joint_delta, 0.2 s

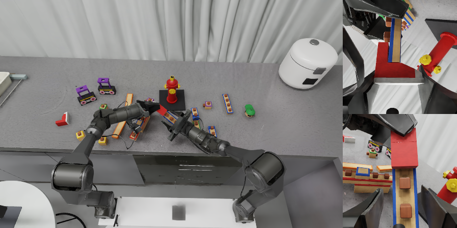R joints 38 93 -45 -21 -37 -5, 337 36 114, 62 77 -15, 76 -55 34, 54. L joints -2 83 -55 -90 56 -105, 356 96 174, 48 -84 -24, 64 53 -56, 58. Camera -145 11 870, 55 1 -83, 3 -100 0

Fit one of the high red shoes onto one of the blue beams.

R454397580478529516502 L498500497500502504459
